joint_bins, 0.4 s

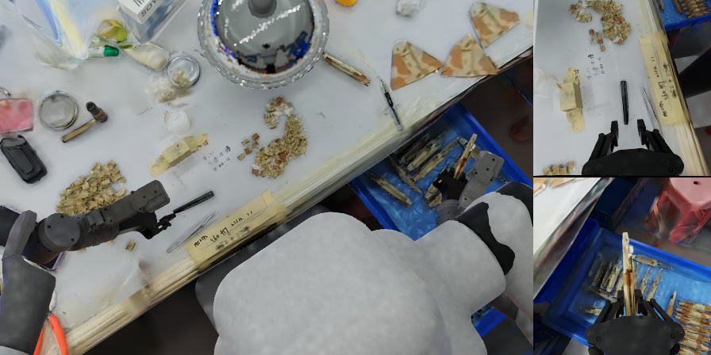R joints -68 14 0 -115 50 -15 -45, 62 -430 -26, 36 -62 -70, -86 -51 1, 16. L joints -52 63 81 -103 -27 14 -51, 322 121 75, -7 -62 -78, -99 12 0, 29. Camera 107 29 1121, 15 -10 -98, -55 -83 0

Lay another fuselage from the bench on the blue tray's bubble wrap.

142 118 127 155 140 121 134 0 128 128 128 128 128 128 128 104
